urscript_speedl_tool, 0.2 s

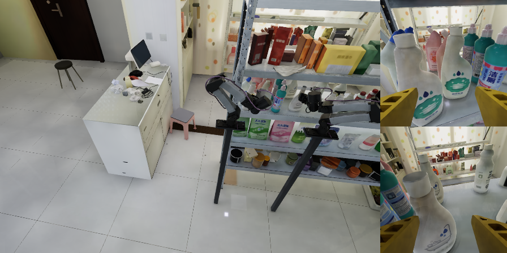R 848 865 1233, 23 15 96, 96 10 -25, 65. L 488 853 1200, 39 9 92, 92 2 -39, 72. Camera 1031, 0 69 72, 100 0 0

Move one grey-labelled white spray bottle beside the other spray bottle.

speedl(in_tool([0.023, -0.055, 0.023, -0.12, 0.17, -0.17]), a=5) # right
rq_move(82) # right
speedl(in_tool([0.000, 0.000, 0.000, 0.00, 0.00, 0.00]), a=5) # left
rq_move(59) # left
